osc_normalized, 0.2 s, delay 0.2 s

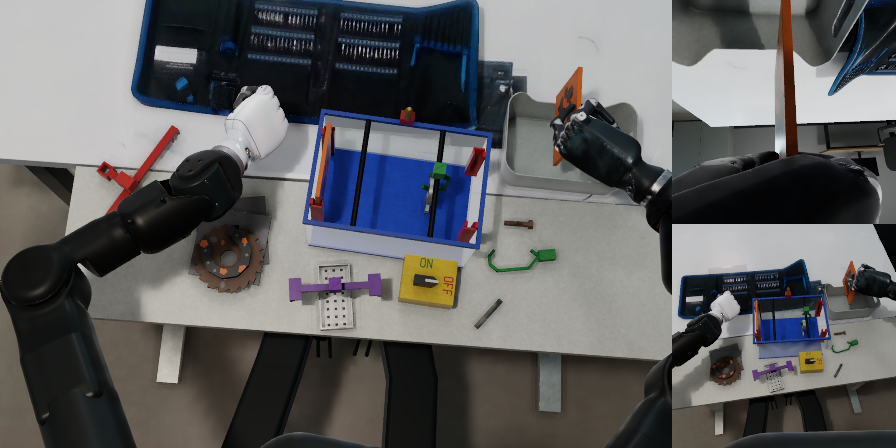R 649 -225 205, 81 18 -56, -18 98 5, 6, tips -33 93 166, -35 127 175, -33 94 115, -52 95 112, -70 99 108. L 576 232 95, 39 40 -83, 70 -72 -1, 13, tips 4 94 163, 5 133 174, 14 99 111, 32 102 111, 50 107 111. Camera 145 10 1279, 25 5 -97, 20 -98 0

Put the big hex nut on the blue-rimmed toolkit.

[0.000, 0.000, 0.000, 0.000, 0.000, 0.000, 1.00, 0.000, 0.000, 0.000, 0.000, 0.000, 0.000, 0.000, 0.000, 0.000, 0.000, 0.000, 0.000, 0.000, 0.000, 0.000, 0.146, 0.048, -0.070, -0.004, -0.002, -0.010, 1.00, 0.000, 0.000, 0.000, 0.000, 0.000, 0.000, 0.000, 0.000, 0.000, 0.000, 0.000, 0.000, 0.000, 0.000, 0.000]
